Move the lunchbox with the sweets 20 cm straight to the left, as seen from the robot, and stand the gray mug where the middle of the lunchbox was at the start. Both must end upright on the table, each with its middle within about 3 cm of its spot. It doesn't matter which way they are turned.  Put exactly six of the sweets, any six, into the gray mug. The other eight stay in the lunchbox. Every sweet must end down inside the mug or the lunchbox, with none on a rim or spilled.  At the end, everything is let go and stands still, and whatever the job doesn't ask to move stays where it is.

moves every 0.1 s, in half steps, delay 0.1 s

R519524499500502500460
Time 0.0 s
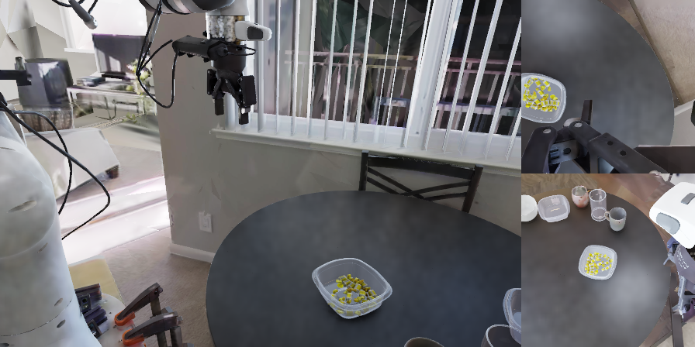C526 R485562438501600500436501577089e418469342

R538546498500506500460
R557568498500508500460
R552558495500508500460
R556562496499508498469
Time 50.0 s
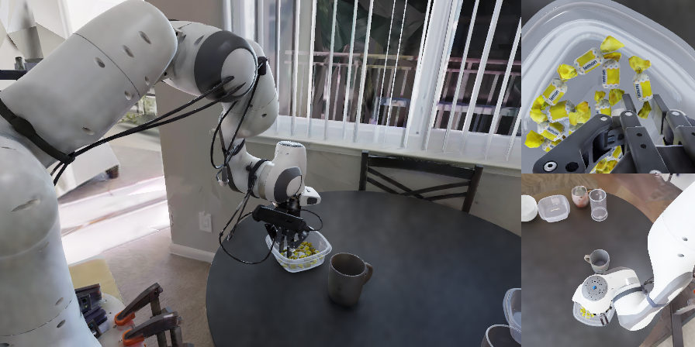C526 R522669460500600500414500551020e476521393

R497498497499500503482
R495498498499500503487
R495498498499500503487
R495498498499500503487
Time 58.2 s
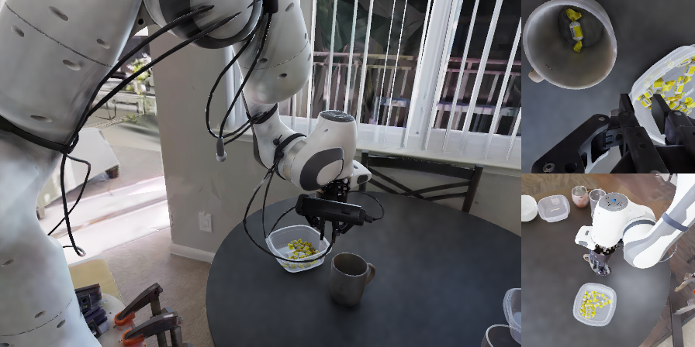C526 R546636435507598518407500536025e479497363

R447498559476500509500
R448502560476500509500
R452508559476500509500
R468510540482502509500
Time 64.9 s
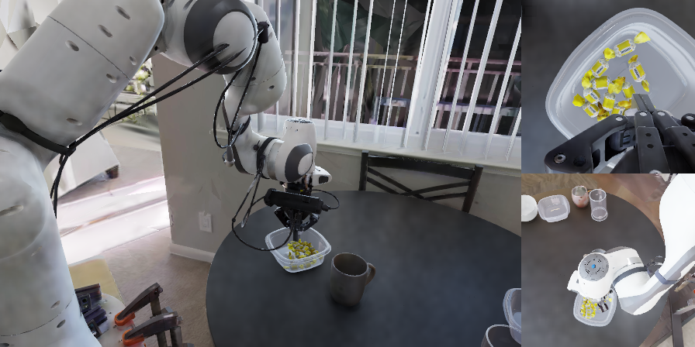C526 R529649454504600501408503539001e476507383

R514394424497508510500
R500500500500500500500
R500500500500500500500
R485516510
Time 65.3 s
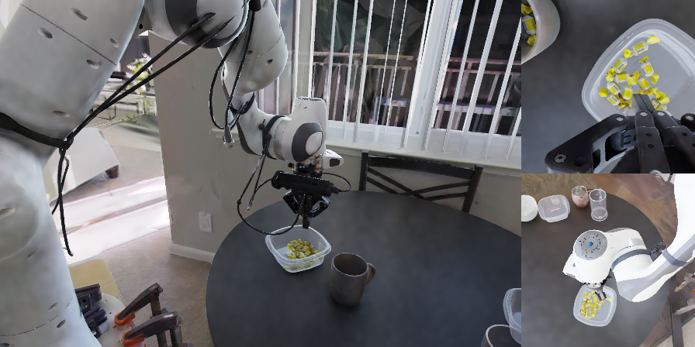C526 R534638450504600500410504543000e473500378

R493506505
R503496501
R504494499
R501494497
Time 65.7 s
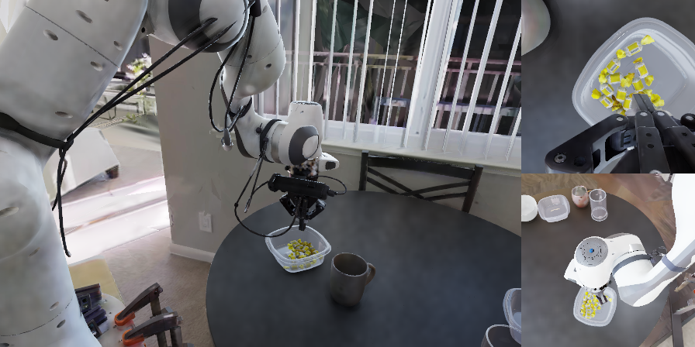C526 R532640451504600500410504542000e473501379

R499496498
R499496498
R497492510501504502527
R496490517500508504527
R493490522500510506524
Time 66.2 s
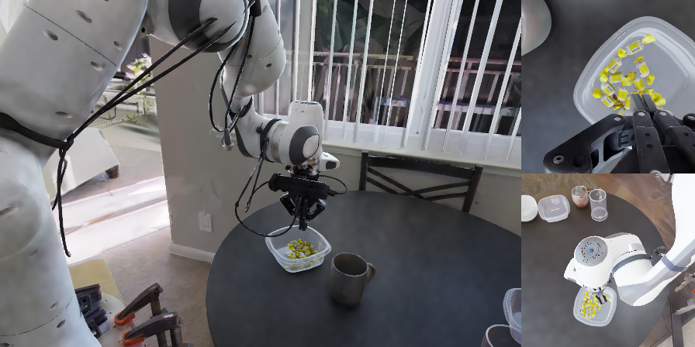C526 R533639451505600500410504543008e473501379

R490492523499510509515
R487492522499510509506
R484492521500510511500
R484492521500510511500
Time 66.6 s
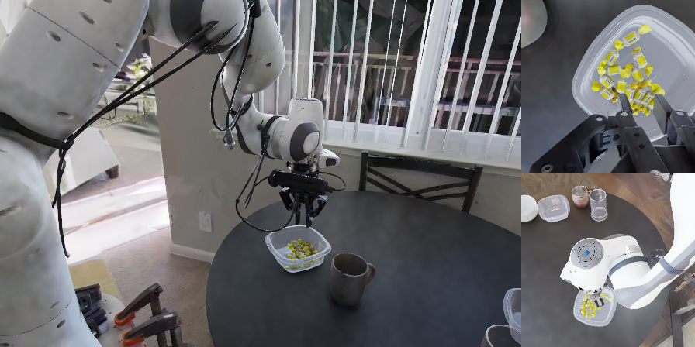C526 R533638454504600500412504547028e473502380

R484492519500508511500
R486494514500506511500
R486496508499504509500
R485498506499504509500
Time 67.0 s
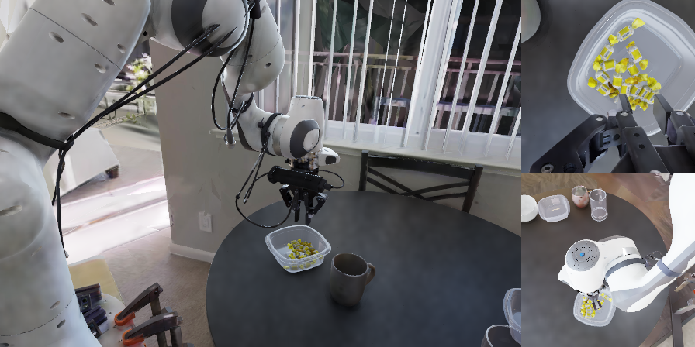C526 R533638457503600500413503550028e473503381

R486498503501502508500
R486496503501502508500
R485496501501502508500
R486496503501502508500
R486496503501502508500
R486496503501502508500
R486496503501502508500
R486496503501502508500
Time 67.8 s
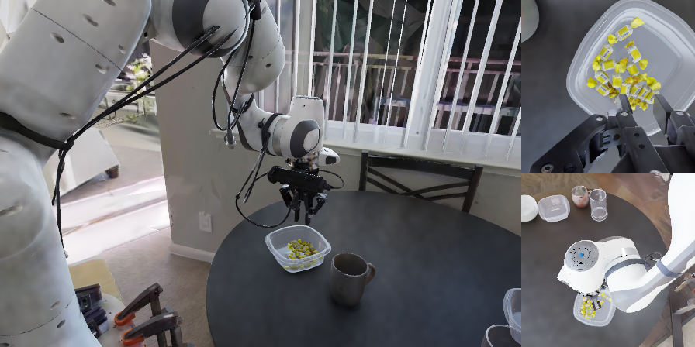C526 R533638457503600500414502551028e473503381

R487496501500500506500
R493496498
R497496497
R499496496
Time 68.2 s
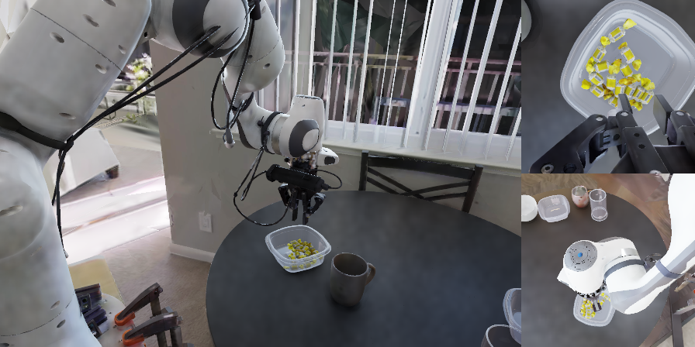C526 R531638457501600500415500552028e473503381

R499496496
R499496496
R501498497
R499498498
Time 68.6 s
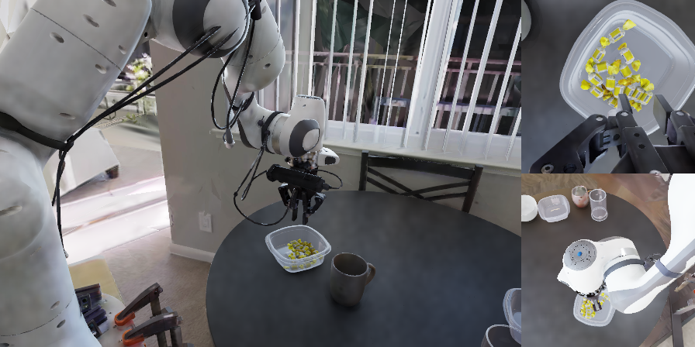C526 R531638457500600500414500551028e473503381

hold
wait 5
R494524485498492501500
R487550471498486501500
R486558469500486500500
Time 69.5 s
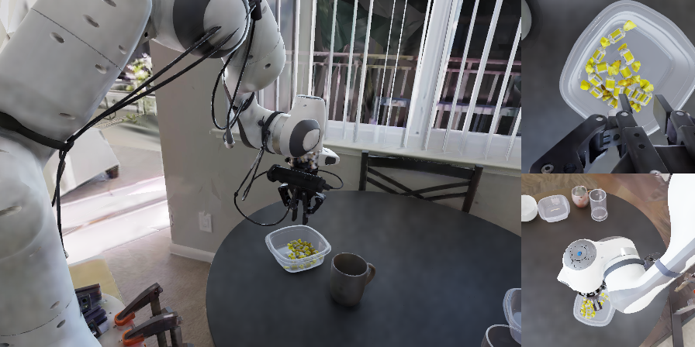C526 R531638457499600500413499549028e474503381

R484576463499482498500
R485584465501478497500
R489574470502480495500
R494576479502484493500
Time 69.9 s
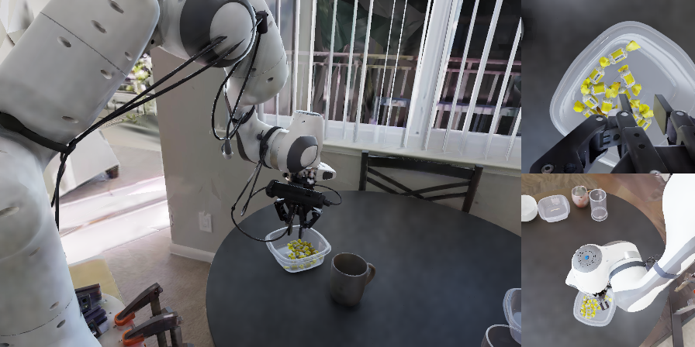C526 R528648452497600499409498542028e476506381

R499570485502490493500
R503566490502492493500
R504558494502492493500
R507550497502494493500
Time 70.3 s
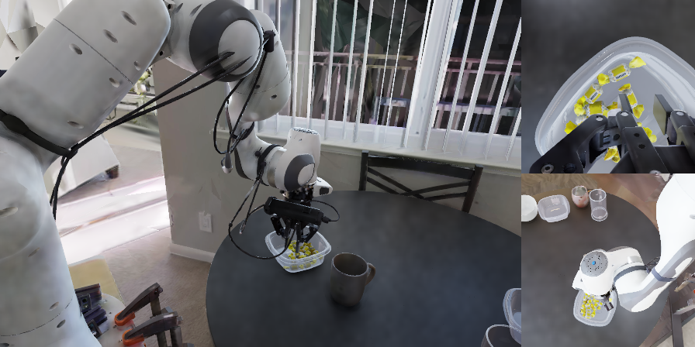C526 R526658449496600499408497538028e479511382

R511544500502496493500
R514536503501496491500
R515534505501496491500
R515532507501496491500
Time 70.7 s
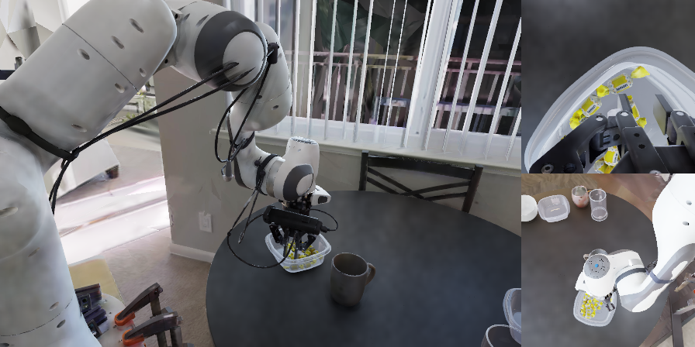C526 R525663448496600499407496538028e480514383

R515530507501496491500
R515530505501496491500
R513528506501496491500
R513522506501496491500
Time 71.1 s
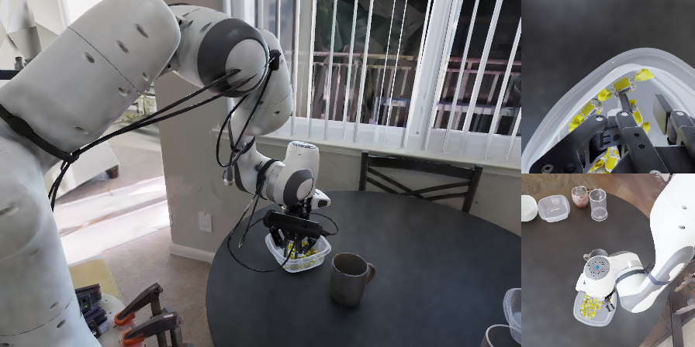C526 R525666448496600499407497537028e481516384

R513518506499496492500
R512514504499496492500
R511514502499496492500
R511514502499496492500
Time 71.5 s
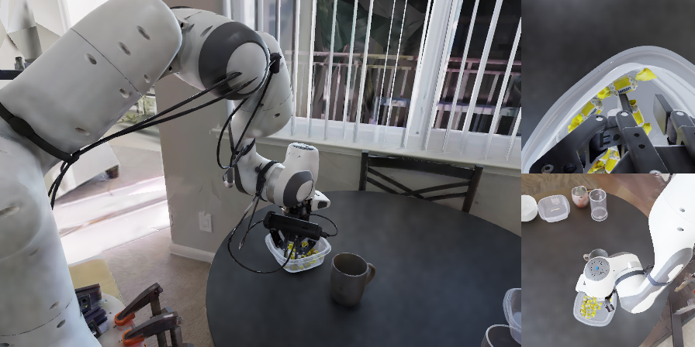C526 R526666449496600500407497537028e481517384

R511512502499498492500
R511512502499498492500
R511512502499498492500
R511512502500498494500
R511512502500498494500
R510512503500498494500
R509510501500498494500
R507510502500498494500
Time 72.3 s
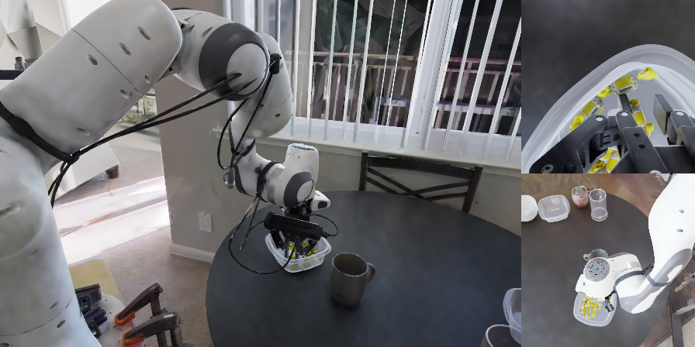C526 R526667449497600499407497537028e481518385

R507510502
R507508502
R507508502
R507508502
R507508502
R508508503
R505506502
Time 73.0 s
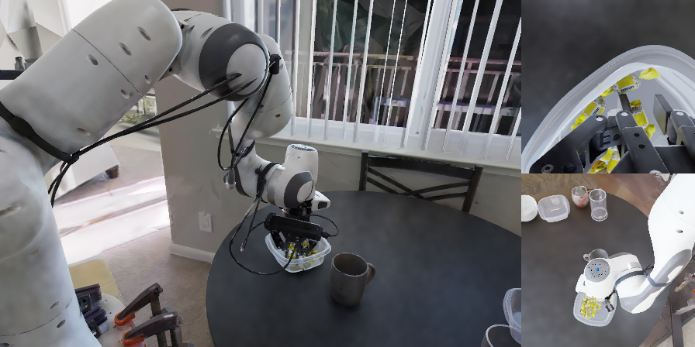C526 R527667449498600499407498535028e481518385

R503504503
hold
hold
hold
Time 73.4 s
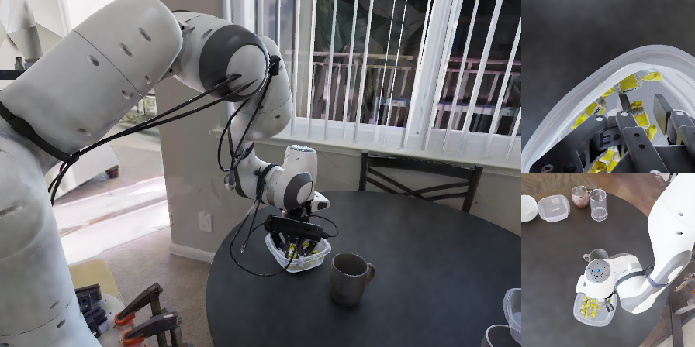C526 R527668449499600499406499535028e481518385

R501502502501502497473
R501502502499502498473
R500502500500502500476
R500502500500502500485
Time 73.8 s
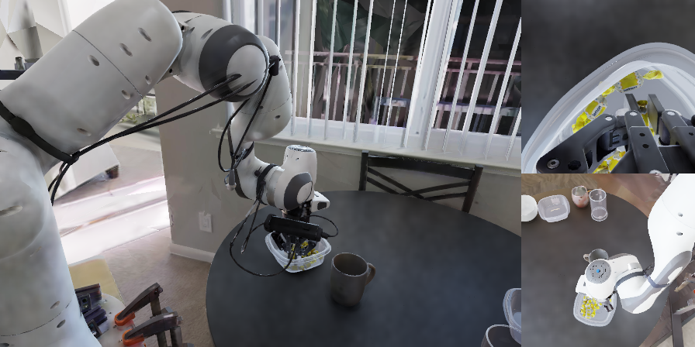C526 R527668449500600499407500535015e481518386

R500500500500502500486
R500500500500500500486
R500464500
R500426500
R499384498494496502490
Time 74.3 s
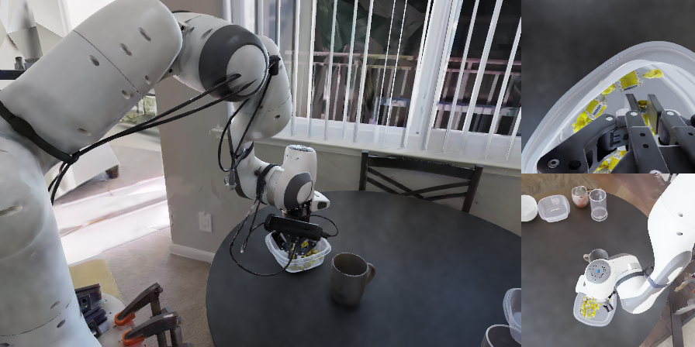C526 R528667450500600500407500536014e480517385

R491352493489492504490
R490334478482486509490
R491332465478480510490
R510354436476478511490
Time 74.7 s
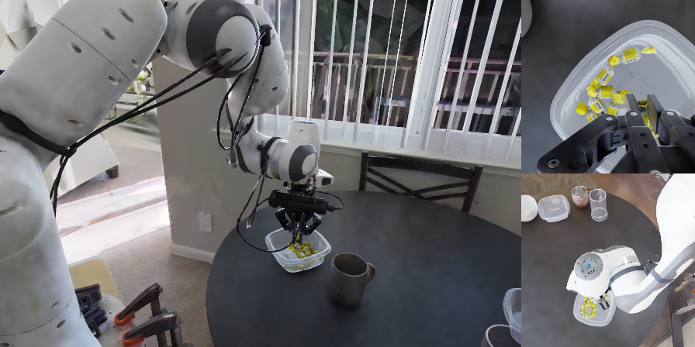C526 R530649451501600495405503533014e477509383

R529376414475476514490
R541420405477478513490
R547454405481478512490
R548478411483480511490
